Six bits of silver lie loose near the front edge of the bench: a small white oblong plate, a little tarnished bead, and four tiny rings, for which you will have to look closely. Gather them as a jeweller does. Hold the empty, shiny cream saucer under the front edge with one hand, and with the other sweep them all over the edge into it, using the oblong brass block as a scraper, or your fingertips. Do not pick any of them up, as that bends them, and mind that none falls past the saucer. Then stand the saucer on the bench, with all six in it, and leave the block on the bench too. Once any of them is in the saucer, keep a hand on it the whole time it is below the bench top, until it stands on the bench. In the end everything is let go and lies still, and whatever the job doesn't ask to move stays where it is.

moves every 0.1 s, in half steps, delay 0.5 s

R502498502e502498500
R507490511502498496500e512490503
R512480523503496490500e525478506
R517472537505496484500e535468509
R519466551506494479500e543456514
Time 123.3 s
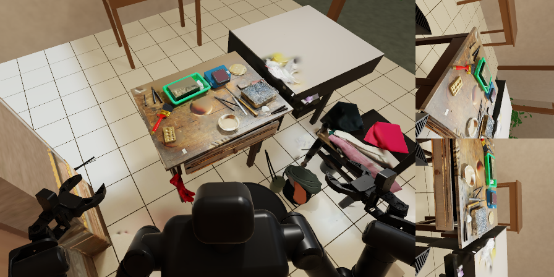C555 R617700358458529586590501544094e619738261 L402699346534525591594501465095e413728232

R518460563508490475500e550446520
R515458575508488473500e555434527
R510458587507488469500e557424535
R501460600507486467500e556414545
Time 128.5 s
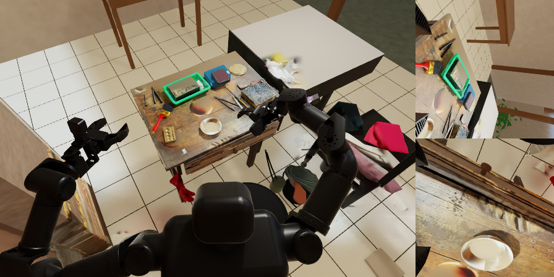C555 R546742436455585528428447545094e605664349 L419686406533526591594487469095e382692272

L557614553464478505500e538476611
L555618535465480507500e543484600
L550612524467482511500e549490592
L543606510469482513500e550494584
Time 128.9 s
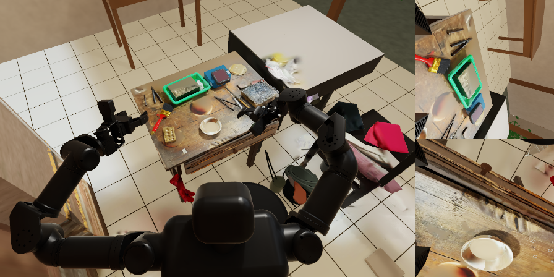C555 R546742436455585528428447545094e605664349 L432702426523543587597479485095e383683296

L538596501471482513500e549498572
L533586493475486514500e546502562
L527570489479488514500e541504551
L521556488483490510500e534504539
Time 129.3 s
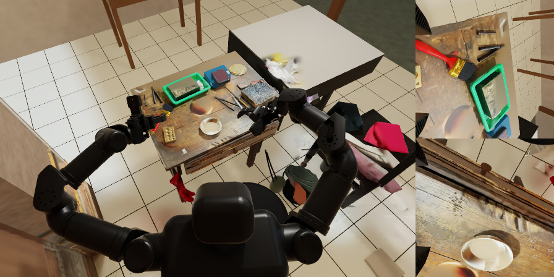C555 R546742436455585528428447545094e605664349 L442724434507564576598483505095e391678317

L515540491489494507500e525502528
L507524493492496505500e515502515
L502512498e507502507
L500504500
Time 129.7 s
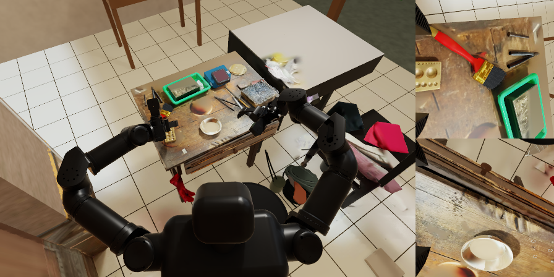C555 R546742436455585528428447545094e605664349 L449740433492577564598495519095e399678330

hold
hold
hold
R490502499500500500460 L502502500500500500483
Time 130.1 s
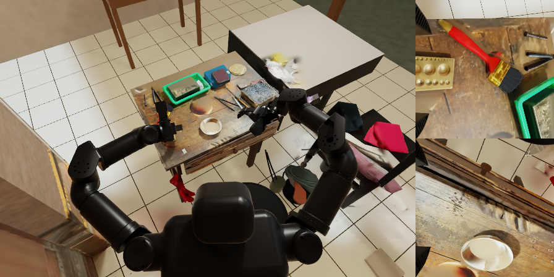C555 R546742436455585528428447545094e605664349 L451746432487580559598500522095e403678334

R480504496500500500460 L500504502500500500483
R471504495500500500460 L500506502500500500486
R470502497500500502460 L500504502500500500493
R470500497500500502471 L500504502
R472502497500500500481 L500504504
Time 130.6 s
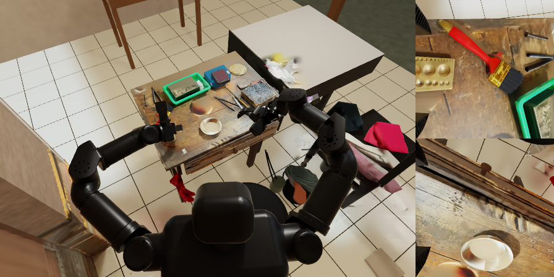C555 R546742436455585528428447545091e605664349 L451746432487580559598500522093e404678334

R472502497500500500491 L500506504
R472500497 L498506504
R472502497 L498508502
R472502497 L498506502
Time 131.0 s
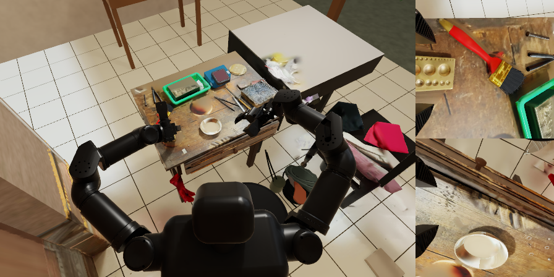C555 R540743435455585528428447545039e603663350 L451747432487580558598500522078e404679334

R472502497 L500506502
R472502497 L500506504
R472502497 L500508504500498500500
R472504497 L498506502
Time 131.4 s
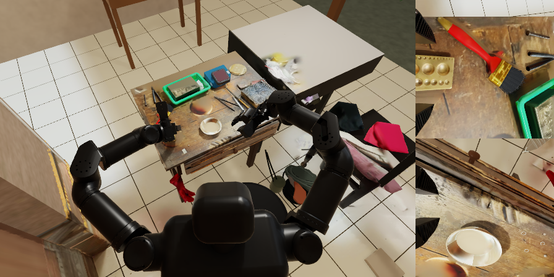C555 R535744435456585528428448545030e601663351 L451747433487580559598500522078e404679335

R472504497 L498506502
R471504495 L498506502
R472502497 L498508502
R472504497 L498508502
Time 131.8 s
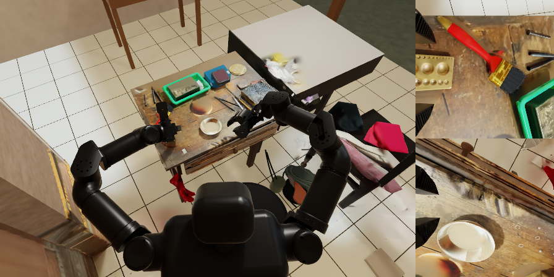C555 R530744434456585528428448545030e599662352 L451748433487580559597499523078e405679335

R472504497 L498506502
R474506496 L500506502
R480510500 L500508502
R486514503 L498512502
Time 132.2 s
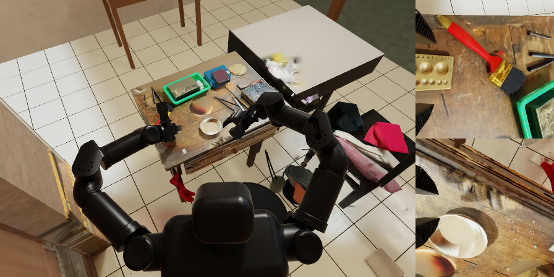C555 R523745434456585528428447545030e596662353 L451749434487580558597499523078e405680336

R491516507 L498512500
R491516507 L498512500
R491518507 L500510500
R491516507 L500512500
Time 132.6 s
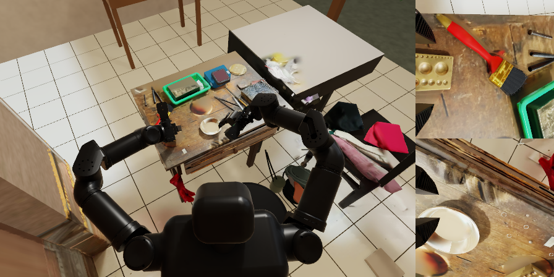C555 R519746433456585528427447544030e594663354 L451750434487580558597499523078e405680336

R494510505 L500508500
R496508504 L500508500
R495510507 L500506500
R495510507 L500508500
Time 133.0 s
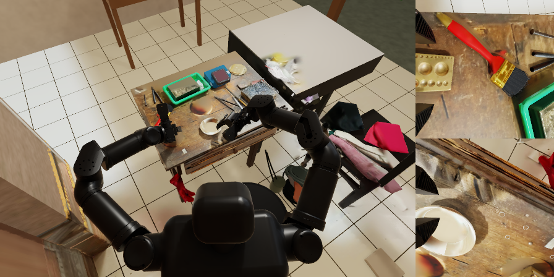C555 R517750434455585528428447545030e592665356 L451752434487580558597500523078e405681336

R496506504 L500506500
L500504500
R498500500500500502470 L500502500500500502460
R500500500500500502470 L500502500500500502460
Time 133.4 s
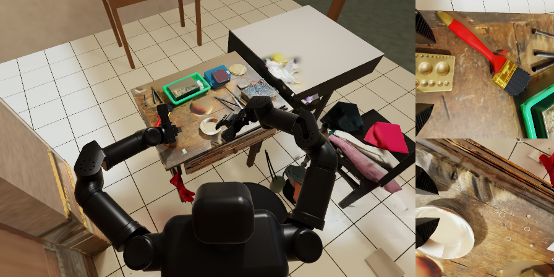C555 R516752435455585528428447545030e590666356 L451753434487580558597499523078e405681336

R500500500500500500479 L500502500500500500460
R504502500500500498495 L500502500500500500460
R502502500500500500495 L500502500500500500460
R502502500500500500495 L500502500500500500460
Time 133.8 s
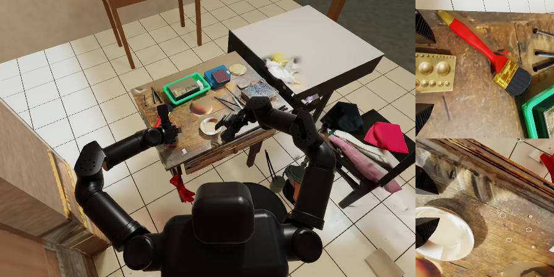C555 R516753435455585528428447545022e589667357 L451753434486580558597500523071e405682336

hold
hold
R502500500
L500500500
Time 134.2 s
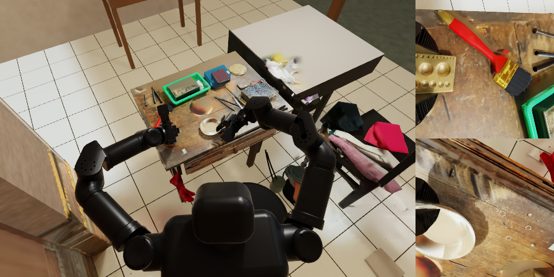C555 R515753435455585528428447544006e589667357 L451753434486580558597500523054e406681336

R502488500 L500490500
R502478500 L500478500
R502470502 L500468500
R500466502 L498458504
R500478502 L499464508
R498488502 L499476508
L499486506
L498486504
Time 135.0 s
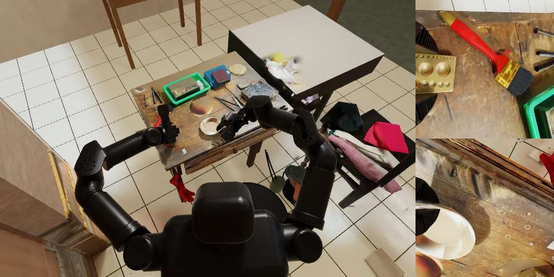C555 R516750435455585528427447544006e590666357 L451753433486581557597501523054e406681336

L498486504
L500488504
L500488504
L500488504
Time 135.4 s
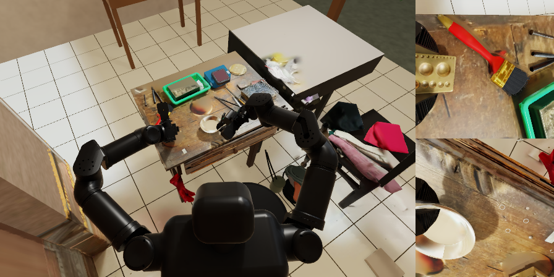C555 R516747435455585528428447544006e590665356 L451750433486581558597501523054e405680336

L500488504
L500488504
L500488504
L500492502
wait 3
R501502488500494500495 L501500490500496500490
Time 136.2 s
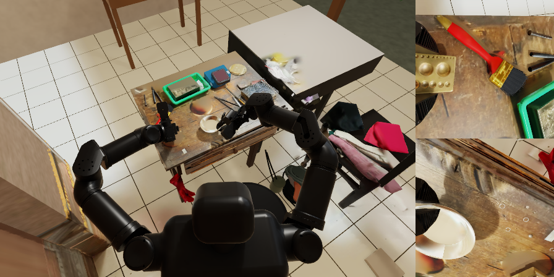C555 R516747435455585528428447544006e590664356 L451748434486580558597500523054e405679336

R502502476500488500495 L504500478500494500490
R503504472500484500495 L507504469500494500490
R504504476500488500495 L506506473
R502502478500490500495 L506506475500496498490
R502502476500486500495 L504506476500494498490
R502504474500484500495 L505508471500494500490
